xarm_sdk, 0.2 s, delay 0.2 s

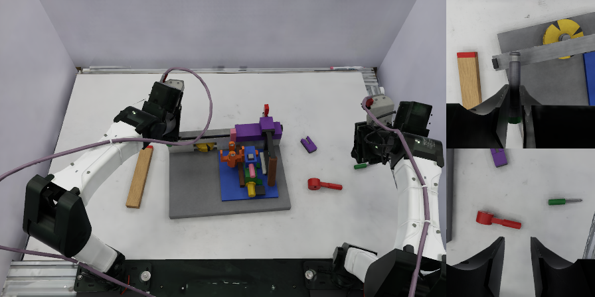R 274 -351 205, 64 12 -76, 18 -98 -1, 30. L 361 155 172, 64 -7 -77, -14 -99 -3, 12. Camera -168 9 954, 52 0 -86, -1 -100 0
right.set_servo_cartesian([274.3, -351.1, 205.1, -179.5, -40.5, 10.1])
right.set_gripper_position(284)
left.set_servo_cartesian([361.1, 155.1, 172.4, -177.9, -39.9, -9.4])
left.set_gripper_position(116)

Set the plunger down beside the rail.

right.set_servo_cartesian([274.2, -351.1, 205.0, -179.6, -40.6, 10.1])
right.set_gripper_position(283)
left.set_servo_cartesian([316.3, 119.8, 146.0, -179.4, -42.7, -17.4])
left.set_gripper_position(0)
